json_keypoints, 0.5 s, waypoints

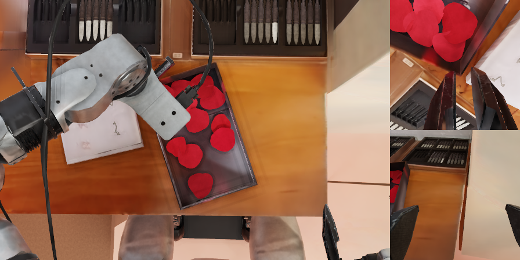R 119 -199 121, 94 15 -31, 15 -99 -2, 82. L 283 103 62, 2 -4 -100, -70 71 -5, 11. Camera 160 8 709, 10 3 -99, 2 -100 -2
{"right": {"points": [5.9, -216.7, 158.1, 111.1, -148.3, 122.7, 126.4, -249.3, 120.2]}, "left": {"points": [280.2, 108.2, 182.1, 271.9, 114.2, 61.5, 294.0, 91.9, 63.0]}}

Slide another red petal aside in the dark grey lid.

{"right": {"points": [5.8, -216.5, 157.9, 111.1, -148.1, 122.5, 126.2, -249.2, 120.0]}, "left": {"points": [271.7, 37.8, 178.2, 292.8, 61.6, 61.5, 303.0, 33.1, 61.5]}}
